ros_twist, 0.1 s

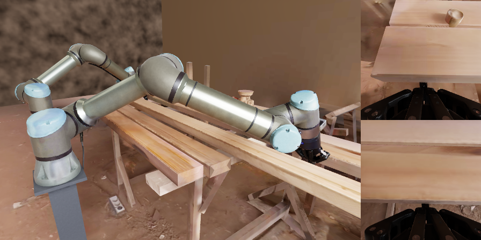R 816 -793 14, 47 -3 -88, 1 -100 4, 1. L 814 664 -45, 48 -3 -88, 2 -100 4, 1. Camera -16 -1124 463, 52 78 -34, 83 -56 0

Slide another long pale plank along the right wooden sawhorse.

right_twist: {linear: {x: 0.000, y: 0.000, z: 0.000}, angular: {x: 0.00, y: 0.00, z: 0.00}}
right_gripper: {position: 0.000}
left_twist: {linear: {x: -0.001, y: -0.005, z: 0.001}, angular: {x: 0.00, y: 0.00, z: 0.00}}
left_gripper: {position: 0.000}
